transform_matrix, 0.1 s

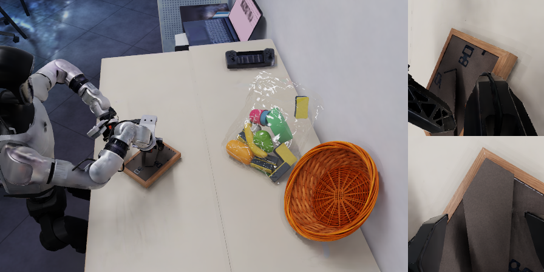R 331 45 53, 13 48 -87, 95 -32 -3, 63. L 234 38 62, 25 -81 -53, -72 21 -66, 0. Camera 328 -782 979, 15 66 -73, 97 -23 -1
right matrix: 0.295 0.946 0.132 0.331 0.817 -0.322 0.479 0.045 0.496 -0.034 -0.868 0.053; gripper: 0.063
left matrix: -0.648 -0.720 0.250 0.234 -0.545 0.209 -0.812 0.038 0.532 -0.662 -0.528 0.062; gripper: 0.000

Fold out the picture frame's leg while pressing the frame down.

right matrix: 0.282 0.949 0.139 0.333 0.822 -0.314 0.475 0.047 0.494 -0.019 -0.869 0.056; gripper: 0.062
left matrix: -0.648 -0.720 0.250 0.234 -0.545 0.209 -0.812 0.038 0.532 -0.662 -0.528 0.063
